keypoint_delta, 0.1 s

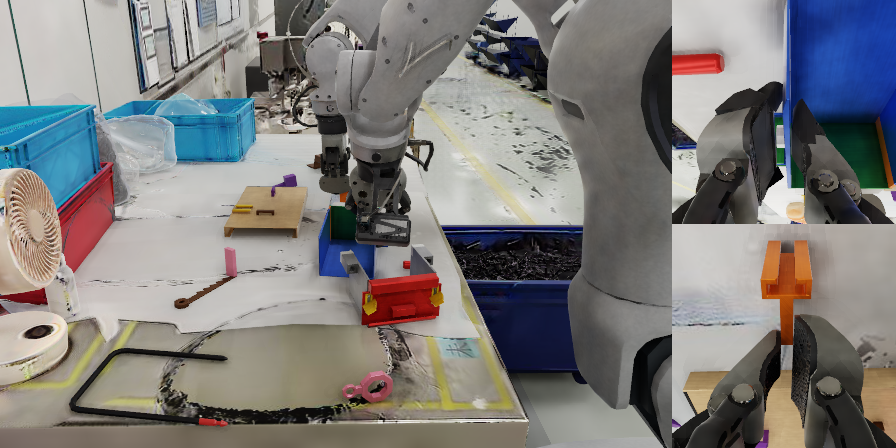R 2 356 1046, 6 100 0, -11 0 -99, 6. L 59 346 802, 3 96 28, -99 0 12, 3. Camera 400, 0 38 93, 100 0 0

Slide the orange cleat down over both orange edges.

R492470489499500494500500505 L500500500504500499495500500
